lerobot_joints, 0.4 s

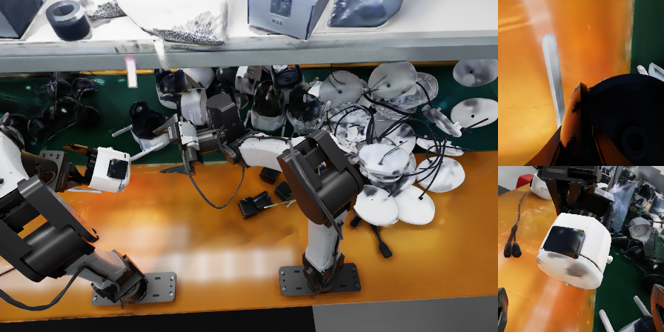R joints 35 104 60 24 -60 -39, 283 147 200, -12 98 -17, 91 17 37, 98. L joints 42 86 72 -72 20 -38, 238 367 152, 26 -22 -94, 94 -15 30, 17. Camera -143 -39 829, 51 -3 -86, -5 -100 1
{"right_j1.pos": 35.0, "right_j2.pos": 103.8, "right_j3.pos": 59.8, "right_j4.pos": 24.4, "right_j5.pos": -60.3, "right_j6.pos": -39.3, "right_grip.pos": 100, "left_j1.pos": 41.8, "left_j2.pos": 86.3, "left_j3.pos": 71.7, "left_j4.pos": -72.4, "left_j5.pos": 20.1, "left_j6.pos": -37.8, "left_grip.pos": 18}

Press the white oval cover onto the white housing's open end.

{"right_j1.pos": 34.1, "right_j2.pos": 101.5, "right_j3.pos": 57.6, "right_j4.pos": 23.7, "right_j5.pos": -61.5, "right_j6.pos": -40.5, "right_grip.pos": 100, "left_j1.pos": 33.7, "left_j2.pos": 75.3, "left_j3.pos": 63.8, "left_j4.pos": -62.6, "left_j5.pos": -1.0, "left_j6.pos": -44.4, "left_grip.pos": 0}
